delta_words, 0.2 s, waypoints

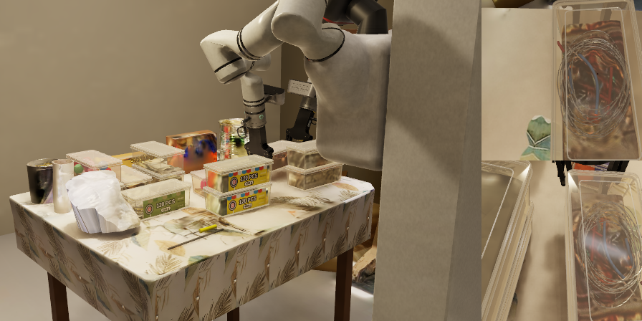R 166 388 1572, -32 93 -20, -76 -12 64, 30. L 55 393 1430, 10 95 30, 77 12 -63, 32. Camera 451, 0 26 97, 100 0 0

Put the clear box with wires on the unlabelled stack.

R right 6 up 79 near 18 ccw 1 tipleft 1 open 1 L right 19 up 80 tipaway 1 cw 1 tipright 1 open 1
